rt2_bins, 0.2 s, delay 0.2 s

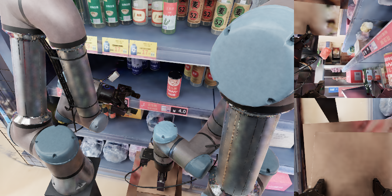R 51 -44 -417, 0 -4 -100, 99 -15 0, 87. L 250 75 -193, -1 -94 -34, 100 -1 0, 88. Camera -328 -6 373, 74 6 -67, 8 -100 0

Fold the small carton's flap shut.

0 128 128 124 128 128 128 1 128 128 128 128 128 128 1
